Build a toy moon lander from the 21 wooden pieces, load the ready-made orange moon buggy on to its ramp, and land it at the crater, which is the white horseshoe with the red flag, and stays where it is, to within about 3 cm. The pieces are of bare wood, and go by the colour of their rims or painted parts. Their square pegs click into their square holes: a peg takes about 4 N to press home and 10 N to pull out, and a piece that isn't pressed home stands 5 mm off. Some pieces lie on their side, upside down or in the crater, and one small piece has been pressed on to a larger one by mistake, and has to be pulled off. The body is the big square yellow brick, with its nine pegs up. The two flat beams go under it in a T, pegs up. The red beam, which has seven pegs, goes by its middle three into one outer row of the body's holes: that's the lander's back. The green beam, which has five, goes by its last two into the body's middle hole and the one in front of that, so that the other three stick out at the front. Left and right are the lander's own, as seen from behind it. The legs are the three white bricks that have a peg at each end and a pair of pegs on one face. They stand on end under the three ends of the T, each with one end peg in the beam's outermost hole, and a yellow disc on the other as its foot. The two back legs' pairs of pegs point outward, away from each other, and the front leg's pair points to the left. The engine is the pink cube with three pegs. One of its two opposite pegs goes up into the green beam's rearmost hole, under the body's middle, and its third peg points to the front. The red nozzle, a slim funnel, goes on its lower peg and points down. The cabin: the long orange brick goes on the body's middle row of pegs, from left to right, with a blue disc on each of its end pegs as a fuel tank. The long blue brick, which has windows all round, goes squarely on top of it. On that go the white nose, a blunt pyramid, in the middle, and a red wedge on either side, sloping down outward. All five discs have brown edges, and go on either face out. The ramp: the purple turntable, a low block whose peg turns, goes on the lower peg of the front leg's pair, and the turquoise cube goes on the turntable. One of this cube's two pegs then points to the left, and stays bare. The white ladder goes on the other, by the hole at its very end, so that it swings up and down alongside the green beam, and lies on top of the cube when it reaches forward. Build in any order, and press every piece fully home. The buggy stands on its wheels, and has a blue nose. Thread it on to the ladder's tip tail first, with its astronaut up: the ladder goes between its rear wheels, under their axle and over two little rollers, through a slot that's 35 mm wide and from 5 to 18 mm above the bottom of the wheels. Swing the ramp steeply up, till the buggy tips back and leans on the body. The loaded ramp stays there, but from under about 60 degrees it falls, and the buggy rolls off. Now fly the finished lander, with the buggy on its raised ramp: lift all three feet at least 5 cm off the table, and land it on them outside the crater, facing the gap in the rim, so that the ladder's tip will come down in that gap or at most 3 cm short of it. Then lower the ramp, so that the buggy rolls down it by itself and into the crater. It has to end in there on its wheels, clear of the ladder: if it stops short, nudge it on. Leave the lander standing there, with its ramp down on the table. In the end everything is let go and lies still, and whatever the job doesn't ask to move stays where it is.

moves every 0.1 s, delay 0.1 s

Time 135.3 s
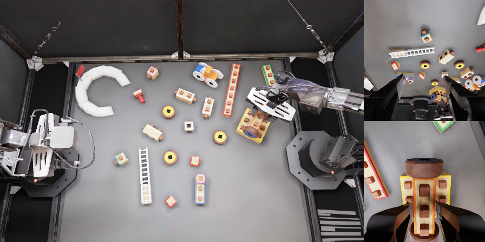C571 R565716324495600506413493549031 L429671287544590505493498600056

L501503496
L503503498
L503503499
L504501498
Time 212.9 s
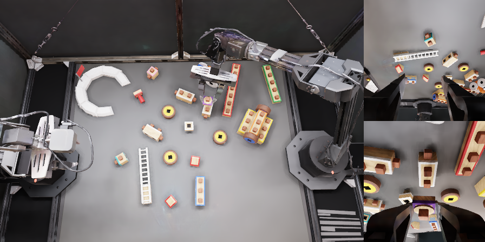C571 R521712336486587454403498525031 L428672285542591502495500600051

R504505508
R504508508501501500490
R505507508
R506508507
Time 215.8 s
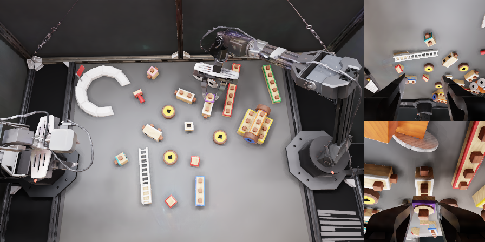C571 R523717340486588454403497526031 L428672285542591502495500600051

R501506502500503502490
R501506503501503502490
R501503503
R501501502
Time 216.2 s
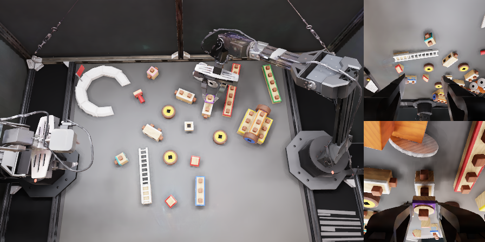C571 R523719340484588455404496528031 L428672285542591502495500600051

R502499502
R500497502
R501497502
R501497502
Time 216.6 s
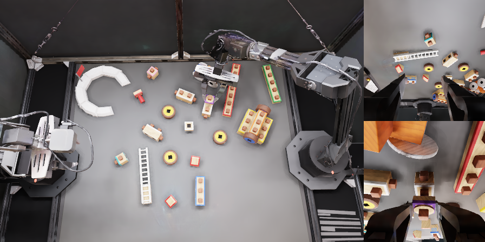C571 R523720340483588455404496528031 L428672285542591502495500600051

R502497502
R501497503
R501497502
R501497503
R501497503
R501497502
R501496502
R500496502
R501497502
R501496502
R501497503
R500497501
R499497501
R500497501
R499497501
R499496500
R500497500
R499496501
R500497501
R500497501
R499497501
R499497501
R499496500
R500498501
R500498501
R499497501
R499498499
R497498498500499502490
R499500498
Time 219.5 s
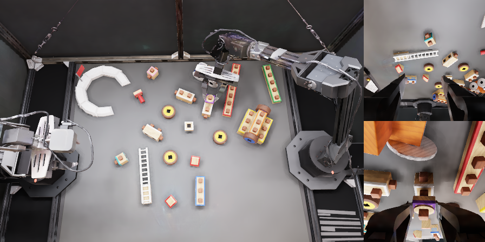C571 R523720340483588455404496529031 L428672285542591502495500600051

R498500498
hold
hold
hold
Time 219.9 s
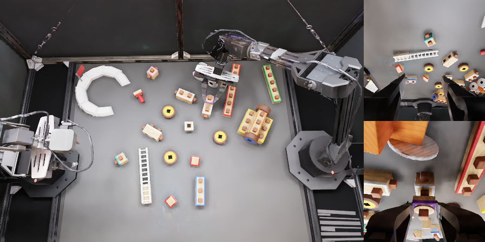C571 R523720340482587455404495528031 L428672285542591502495500600051

hold
hold
hold
hold
R499499498
hold
hold
R499498500
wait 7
R502499502502500500490
R504498503502501500490
R504501503
R504507501
R503510501499501499490
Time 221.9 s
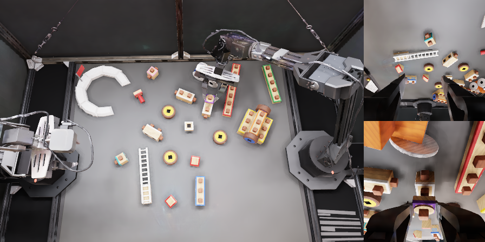C571 R523719340481588457404493528031 L428672285542591502495500600051

R502509501
R503510501
R503513501
R503511501
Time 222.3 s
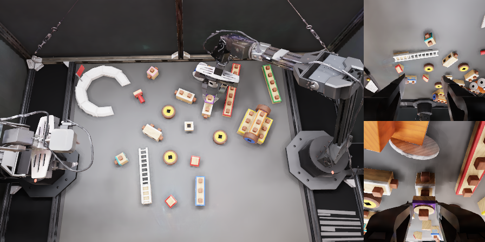C571 R523720340480588457404493528031 L428672285542591502495500600051

R503510501
R504509500
R504509500498501498490
R503509501
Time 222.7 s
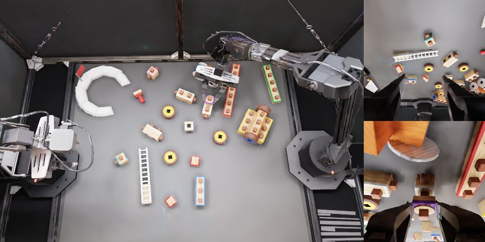C571 R523721340481588457404493528031 L428672285542591502495500600051

R503508501
R503507501
R503507502
R503507501
R503508500
R502505502
R502505502
R502505501
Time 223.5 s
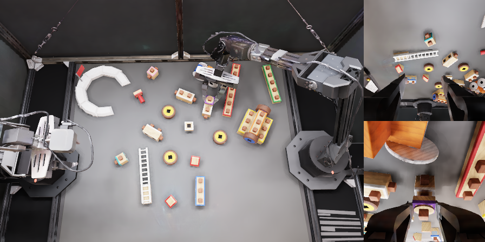C571 R523722340481588457404493528031 L428672285542591502495500600051

R502504502
R502504502
R502503502
R502504501
R502504502
R503504501
R502504502
R502505501
R502504501
R502503502
R502503503
R502504502
R502504502
R503504502
R502505502
R502504503
R501508502
R502509502
R503509503501500499490
R507510504501500498490
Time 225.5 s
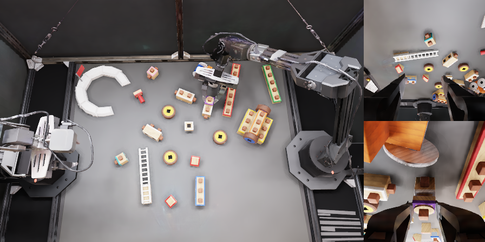C571 R523723340481588457404494528031 L428672285542591502495500600051

R507510505
R508512503501499496490
R509513503502498496490
R509512502501499496490
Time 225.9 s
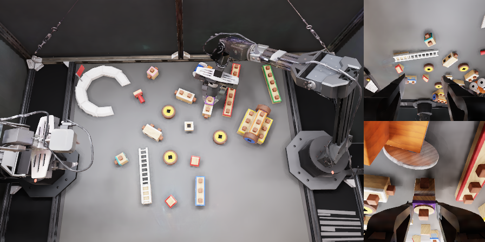C571 R523724340482589457404494527031 L428672285542591502495500600051

R508510503501500497490
R506509502
R506509502
R506509503
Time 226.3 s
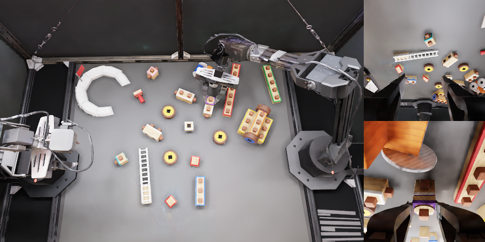C571 R524724340483589458404494527030 L428672285542591502495500600051

R506509503
R505508502
R506509502
R505508502
R506508503
R506509503
R506509503
R506509502
R506509503
R505508502
R506509502
R506509502
R506509503
R505508502
R506509502
R499492501502500500490
R493476501503501502490
R482468492505504503490
R472466481506507503490
R464465471507508505490
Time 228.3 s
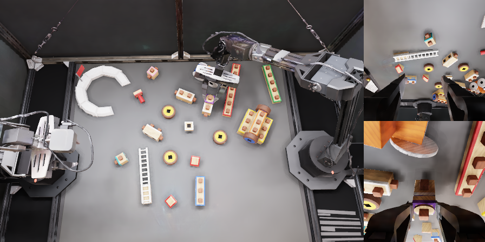C571 R521718339481590462405492530030 L428672285542591502495500600051

R464466467507508506490
R466465467506509507490
R467464468505509508490
R470465465504509508490
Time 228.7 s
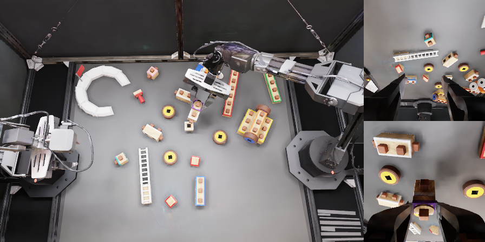C571 R510708330472591470408484537030 L428672285542591502495500600051

R471467463503509508490
R475475463500509506490
R477483463499508505490
R484490474499506503490
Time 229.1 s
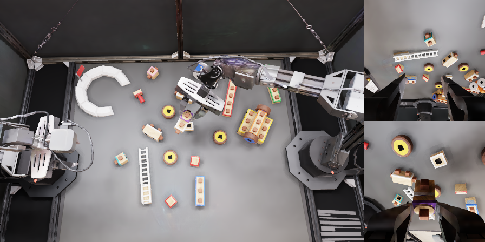C571 R499697315461589477415475547030 L428672285542591502495500600051

R485500475498506501490
R486511472496507498490
R486515471496506498490
R486519469495506497490
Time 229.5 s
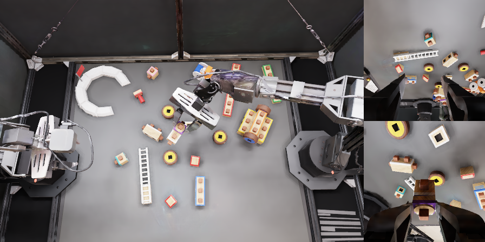C571 R495695306458588477419475553030 L428672285542591502495500600051

R488524468495506496490
R489524470495506496490
R490525467495506495490
R491527466495507494490
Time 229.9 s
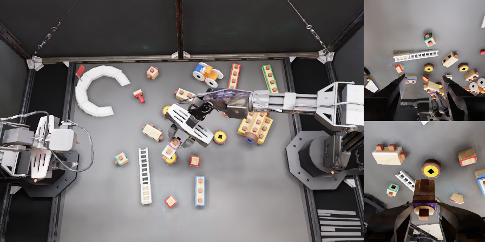C571 R490701294459588475423481560030 L428672285542591502495500600051

R492525468496506495490
R495527467496505495490
R496526470497505495490
R498525473497505495490
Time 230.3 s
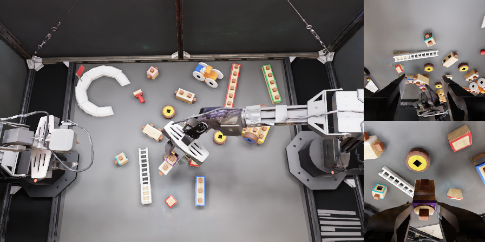C571 R488708282462588473426488566030 L428672285542591502495500600051

R498520478498504496490
R499520486498503497490
R499519492499503498490
R500519494
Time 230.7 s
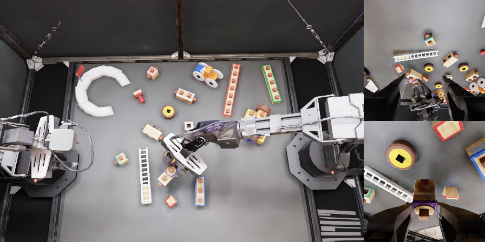C571 R488713275463589472428492569030 L428672285542591502495500600051

R501517494
R501515495
R501515496499502498490
R500514496
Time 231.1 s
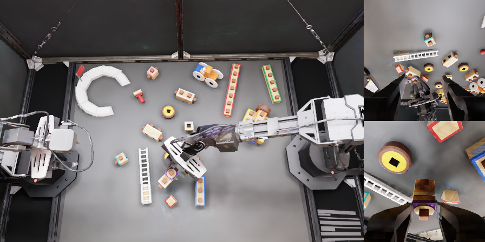C571 R488717273463589473429492570030 L428672285542591502495500600051

R501515494
R501513497
R502511497
R501509499
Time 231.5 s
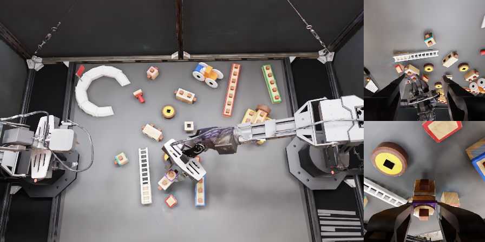C571 R487719272463589472430493571030 L428672285542591502495500600051

R501508499
R502507499
R501506499
R501507499
R502508498
R501506498
R501506499
R501506500
R501505499
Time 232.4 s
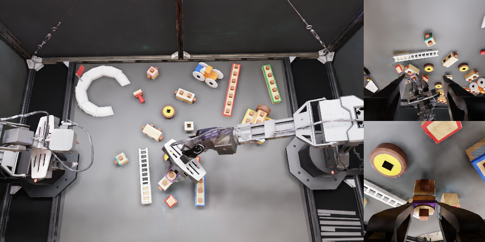C571 R488720272463589472430493571030 L428672285542591502495500600051

R500503499
R501505499
R501505500
R501504499
R501505499
R501504499
R501504499
R501505500
R501504500
R501504499
R501504500
R500504500
R501504500
R501503501
R501504500
R501507500
R501510500
R501512499500500498490
R502513498
R501509499
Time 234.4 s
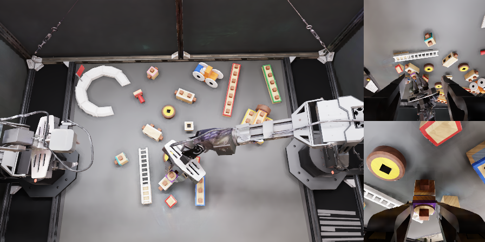C571 R488722272464589472430494572030 L428672285542591502495500600051

R502510500
R502510501500501498490
R502510501
R501508501
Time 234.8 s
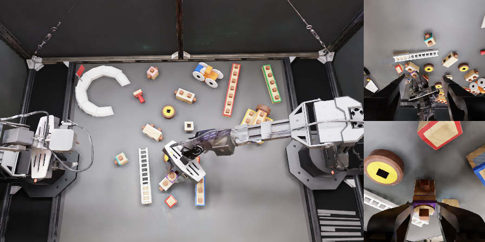C571 R488724272465589472430495572030 L428672285542591502495500600051

R501505501
R502505501
R502506501
R501505501
R501505501
R501505501
R501506501
R502506501
R500504501
R500504502
R501505501
R501505501
R500505501
R500505501
R501505501
R500504500
R501505501
R501505501
R501505501
R501505501
R501504501
R500506500
R501505501
R499500501500500500490 L507503487497505499505
R497495503500501502490 L514507475493510497505
R498496503500501501522 L518507464490513494500
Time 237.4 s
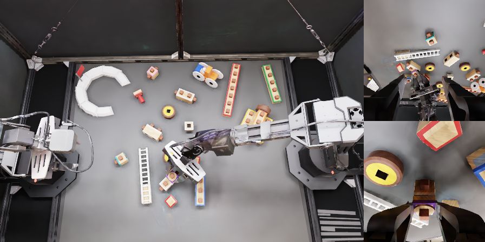C571 R488724272465589472430495572030 L430672284543590499497502600054

R498497502500501501522 L519507460488514493500
R499498503500500501519 L514504470491510495500
R498496503 L513503470491509495500
R499497504 L514502465489510493500
